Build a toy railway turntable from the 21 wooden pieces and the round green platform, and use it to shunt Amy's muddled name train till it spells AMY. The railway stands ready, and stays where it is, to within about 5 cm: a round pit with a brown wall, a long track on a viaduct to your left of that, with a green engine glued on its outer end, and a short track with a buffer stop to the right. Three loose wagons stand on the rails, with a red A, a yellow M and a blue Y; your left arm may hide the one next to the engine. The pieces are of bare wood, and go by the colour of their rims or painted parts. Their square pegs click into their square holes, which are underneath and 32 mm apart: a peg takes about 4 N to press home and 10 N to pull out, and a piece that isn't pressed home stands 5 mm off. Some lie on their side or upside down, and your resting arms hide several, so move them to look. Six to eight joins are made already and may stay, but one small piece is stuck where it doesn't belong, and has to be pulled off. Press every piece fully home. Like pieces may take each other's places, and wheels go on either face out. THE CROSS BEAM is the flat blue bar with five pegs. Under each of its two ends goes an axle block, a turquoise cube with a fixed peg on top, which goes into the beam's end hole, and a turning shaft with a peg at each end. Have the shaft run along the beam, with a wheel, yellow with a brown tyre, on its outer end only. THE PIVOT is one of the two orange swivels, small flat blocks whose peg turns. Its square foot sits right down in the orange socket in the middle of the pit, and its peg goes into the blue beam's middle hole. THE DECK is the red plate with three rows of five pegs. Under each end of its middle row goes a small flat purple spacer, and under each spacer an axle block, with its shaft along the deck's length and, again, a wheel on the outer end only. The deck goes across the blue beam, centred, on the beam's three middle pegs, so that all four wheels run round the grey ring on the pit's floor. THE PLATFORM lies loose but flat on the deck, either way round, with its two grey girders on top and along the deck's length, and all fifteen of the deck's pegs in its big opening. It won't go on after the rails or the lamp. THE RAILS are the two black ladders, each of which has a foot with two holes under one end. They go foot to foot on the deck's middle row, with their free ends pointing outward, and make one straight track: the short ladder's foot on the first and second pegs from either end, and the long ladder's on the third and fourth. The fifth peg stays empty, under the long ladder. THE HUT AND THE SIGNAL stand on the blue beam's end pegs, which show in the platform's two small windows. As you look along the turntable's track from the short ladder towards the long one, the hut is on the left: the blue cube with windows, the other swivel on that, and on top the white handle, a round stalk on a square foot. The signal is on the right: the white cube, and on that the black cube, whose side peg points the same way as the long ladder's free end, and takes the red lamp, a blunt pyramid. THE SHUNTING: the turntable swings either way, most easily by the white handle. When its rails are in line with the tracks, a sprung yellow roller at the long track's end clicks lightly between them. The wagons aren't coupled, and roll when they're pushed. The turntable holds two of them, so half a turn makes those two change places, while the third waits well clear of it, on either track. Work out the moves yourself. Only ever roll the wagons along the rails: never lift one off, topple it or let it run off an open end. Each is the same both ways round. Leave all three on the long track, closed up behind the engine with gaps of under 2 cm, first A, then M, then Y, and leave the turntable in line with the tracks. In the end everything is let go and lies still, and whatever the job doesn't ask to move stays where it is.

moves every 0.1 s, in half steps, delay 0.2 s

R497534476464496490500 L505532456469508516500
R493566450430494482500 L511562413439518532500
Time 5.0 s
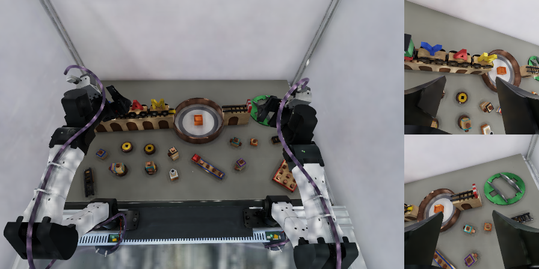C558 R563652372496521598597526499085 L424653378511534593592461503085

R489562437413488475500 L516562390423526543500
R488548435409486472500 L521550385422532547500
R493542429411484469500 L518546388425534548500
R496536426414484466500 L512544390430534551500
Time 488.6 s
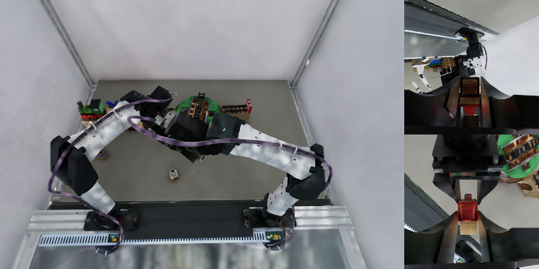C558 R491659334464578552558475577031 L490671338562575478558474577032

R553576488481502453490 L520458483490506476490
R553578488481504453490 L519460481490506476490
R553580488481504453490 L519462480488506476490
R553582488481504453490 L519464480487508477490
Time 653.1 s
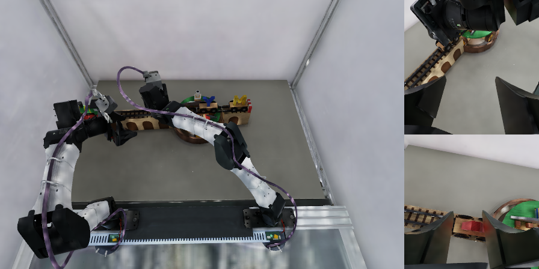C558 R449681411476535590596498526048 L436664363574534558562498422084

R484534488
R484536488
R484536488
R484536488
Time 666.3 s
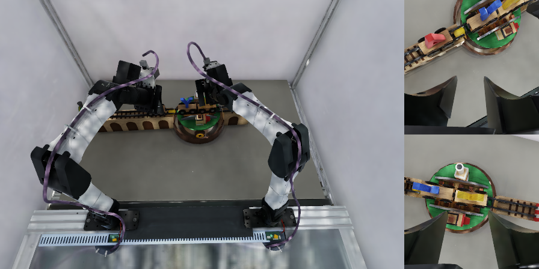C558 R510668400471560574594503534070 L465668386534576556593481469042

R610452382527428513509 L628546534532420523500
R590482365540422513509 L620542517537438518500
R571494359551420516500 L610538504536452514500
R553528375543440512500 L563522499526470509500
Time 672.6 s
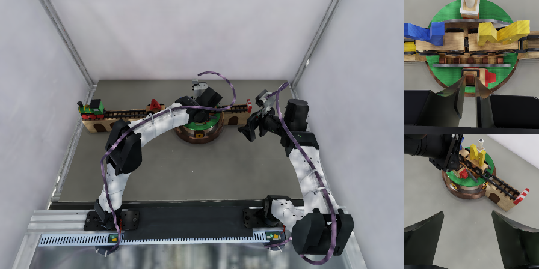C558 R542665367432534565568498573083 L497692396500567574600499500014

L501496504503566497490
L499498503503572497490
L496500501503576497490
L494502502504578499490
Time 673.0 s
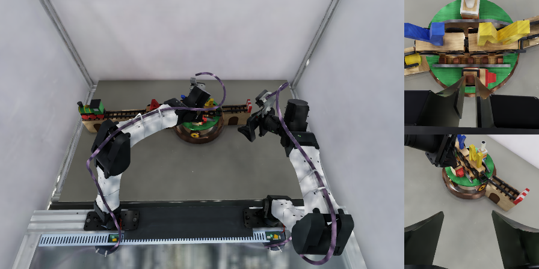C558 R542665367432534565568498573083 L494692396519567572597499476014

L494504500502578499490
L492504500502574499490
L492506500502570499490
L492506500502560499490
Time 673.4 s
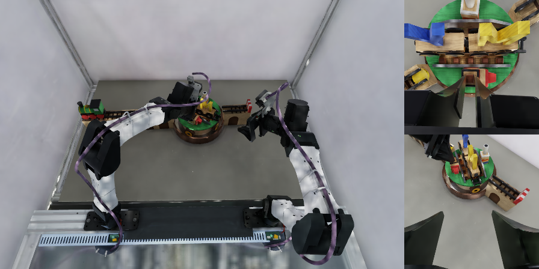C558 R542665367432534565568498573083 L490692398540568562585498447014

L492506502502552499490
L494506502500540500490
L497504503500532500490
L499504504498522501490
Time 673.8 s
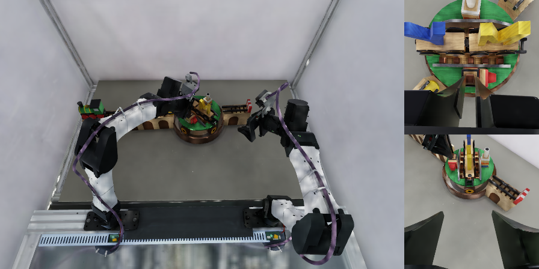C558 R542665367432534565568498573083 L487692400554566551570498428014

L499504504498514501490
L501504502498508501490
L503504501
L502504499
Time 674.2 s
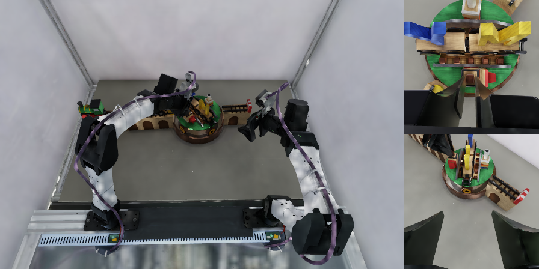C558 R542665367432534565568498573083 L486692401558566547564498423014

L502504499
L502504499
L502504499
L502504499
L504504499
L502504499
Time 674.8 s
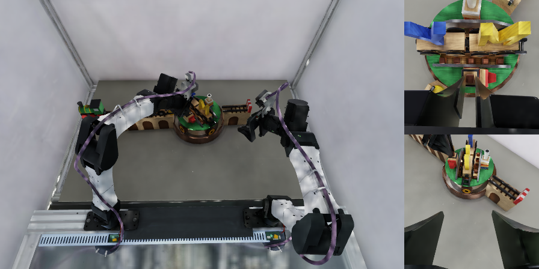C558 R542665367432534565568498573083 L486692401558567547563499423014

L502504499
L504504499
L504504499
L502504499
R485478540496486493493 L502500499500500500524
R472458580491470486493 L499498498500500500524
R459458632495458483473 L499500496498500501522
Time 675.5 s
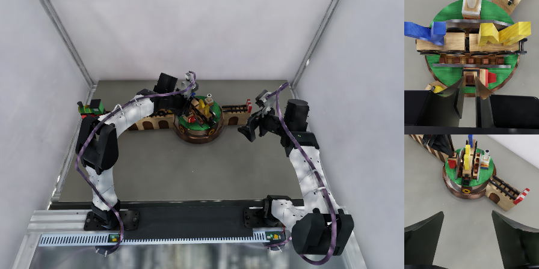C558 R542665367432534564568498573083 L486692401558567546563498422014

R449484658497450484477 L497500490497500503500
R439540647496452487470 L485478478495500504500
R433554634501454489486 L473458467491500505500
R418568620504458492490 L468432458493504504500
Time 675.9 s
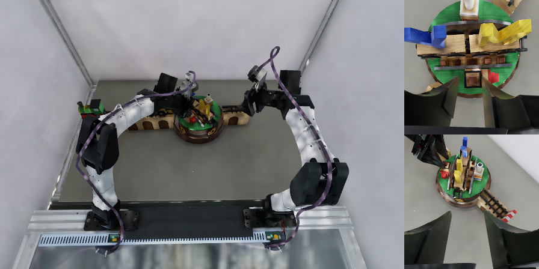C558 R537662393425544550555498584052 L487692402559567546563498422036

R409582612503460497500 L465408454496506501500
R410584589502466499500 L435376447503508491500
R413578571500472500500 L407348443511510480500
R440542537501480502500 L378336431518510471517
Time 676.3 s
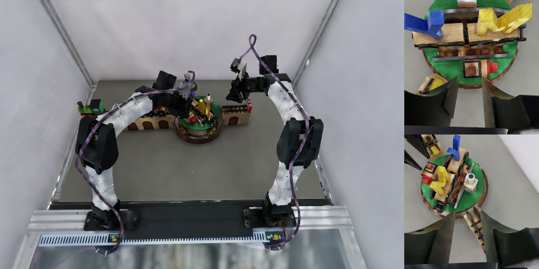C558 R526676412420548536540498592043 L482689397556572540562495422036

R461508516506486505500 L363348417519510467517
R479486500506490505500 L371380395519514467533
R487480498508492504500 L385402385521518466522
R487480498506492505500 L398434373528518468526
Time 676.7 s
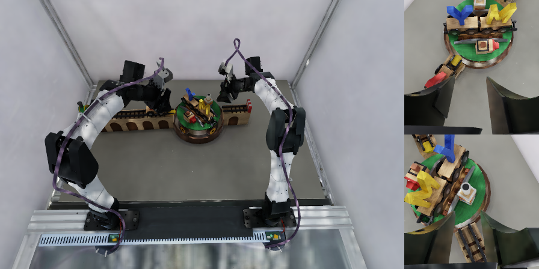C558 R520684417419550530535500594043 L460667391564559548563495423058

R487480498506492505500 L405452362534516467512
R487482498506492505500 L421490361532508473508
R489488497504494505500 L433514372531500478500
R492498496 L469512415525504486500
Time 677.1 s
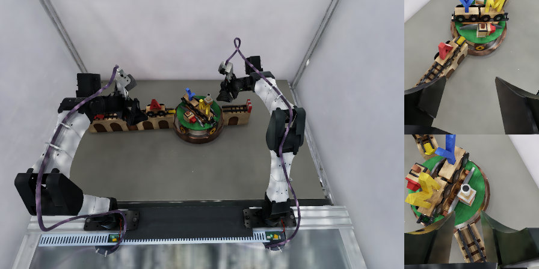C558 R519682417418548530534498594043 L439663373571545555564493423084

R495500497 L496502453518508490500
L514484485515512495500
L519488492511512496500
L514492491507508496500
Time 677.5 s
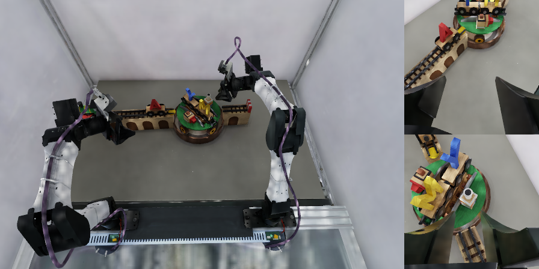C558 R518681417416547529532498595043 L433665364571537560566497425084

L514492490507508496500
L514492490505506496500
L510492491504504499500
L506494494
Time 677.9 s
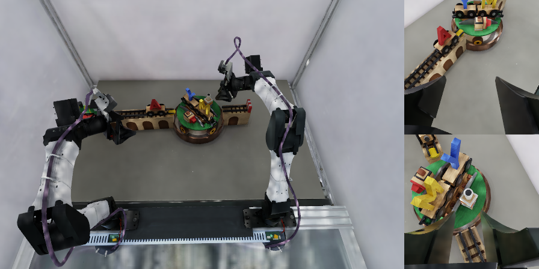C558 R518681417416547529531498595043 L434665364573535559564497423084

L503498497
hold
R503504501
hold
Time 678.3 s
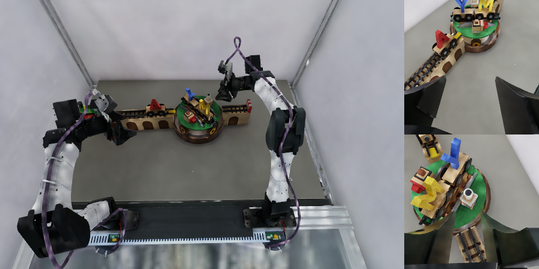C558 R518681417416546529531498595043 L435664363574534558563498422084

R502504499
R502504499
R502504499
R502504499
R501504497
R501504497
R502504499
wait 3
R483510507499498498500
R467518514
R460522519501496497500
R457522524
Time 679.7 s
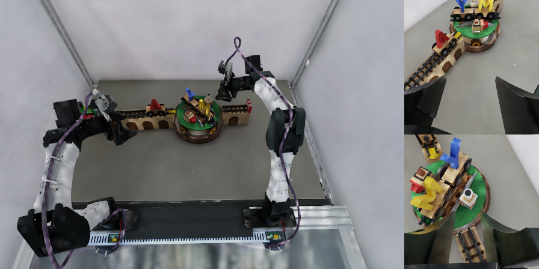C558 R517682417416547528531498595043 L435664363574534558563498422084

R465512528
R473500529506502500500
R479494527506504500500
R483494526506504500500
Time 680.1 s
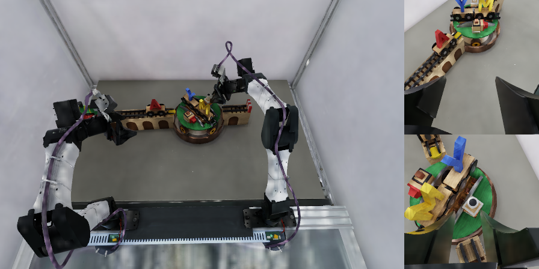C558 R511687417416548524527499596043 L435664363574534558563498422084

R484496522
R484498522
R481500520502502499500
R483500520
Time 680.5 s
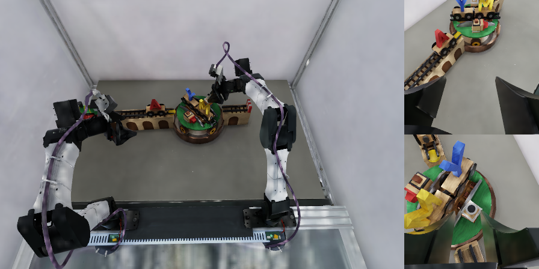C558 R509687418415547525527499596043 L435664363574534558563498422084

R489500518
R493498513
R495494512501504497492
R495494512501504497491
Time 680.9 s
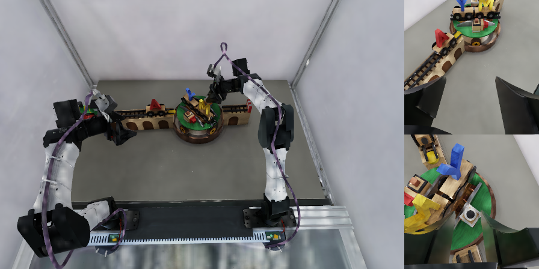C558 R507688419415547524527499596043 L435664363573535558563498422084

R495494512501504497493
R497494509
R499500504
R503504501
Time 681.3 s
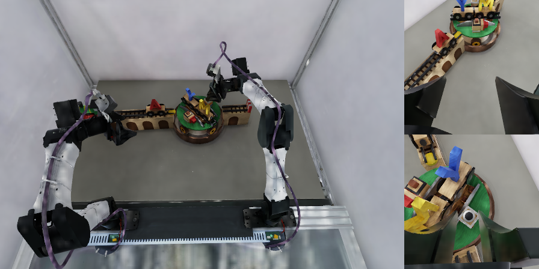C558 R506687420415547526528497596035 L435664363573535558563498422084

R502504499
R502504499498500501492
R499502498498500501492
R499500498500500500493
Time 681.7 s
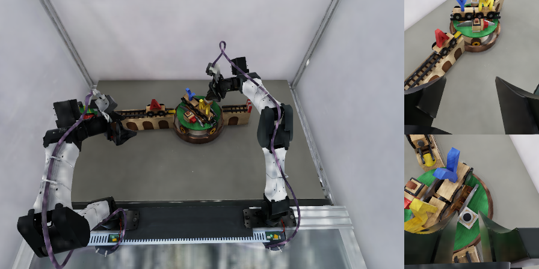C558 R506688421416548526528497596033 L435664363573535558563498422084

hold
hold
hold
R500498500500498500480
R499498498500498500480
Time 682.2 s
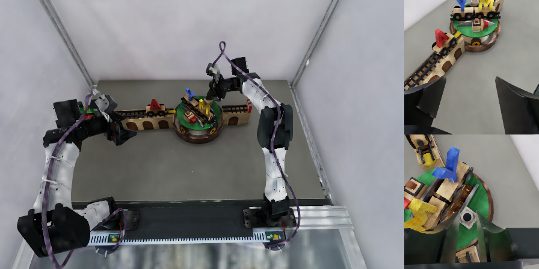C558 R506688421416548526529498596027 L435664363573535558563498422084

R500498500500498500486
R500498500503500501490
R500498500503500501490
R500498500503500501490
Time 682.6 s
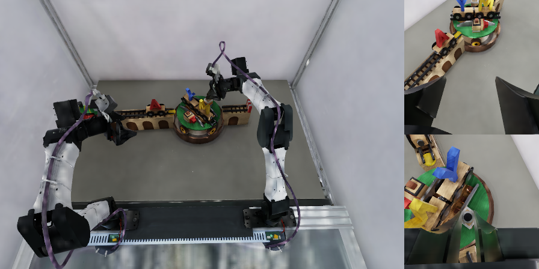C558 R506688421416548526529498596018 L435664363573535558563498422084

hold
hold
hold
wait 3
R503498497
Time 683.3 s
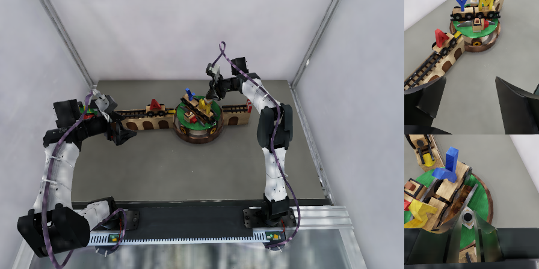C558 R506688421416547526528497596018 L435664363573535558563498422084

R503498497
R503500497
R503500497
R503500497
R503500497
R503500497
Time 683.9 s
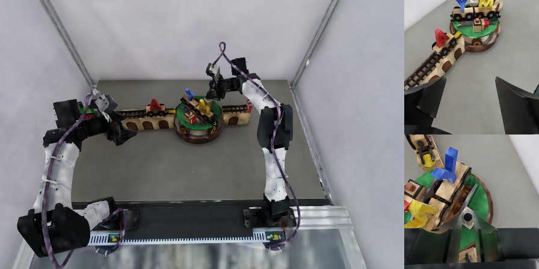C558 R506688421416547526528497596018 L435664363573535558563498422084

R503500497
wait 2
R503500501
R503500503500504500490
R507498502500508500490
R509496501503512501490
R513496500503518501490
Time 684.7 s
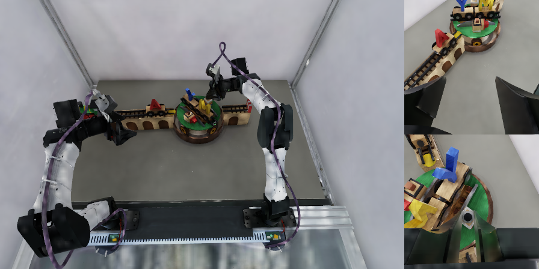C558 R506688421416547527529497596018 L435664363573535558563498422084

R513494500503522501490
R516494499503528503490
R516492497503532503490
R517492493503534503490
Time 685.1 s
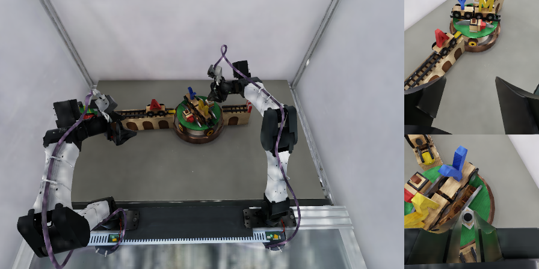C558 R509688418418547533536497593018 L435664363573535558563498422084

R514492491503536501490
R512494490504538501490
R512494490504538501490
R509496489504538501490
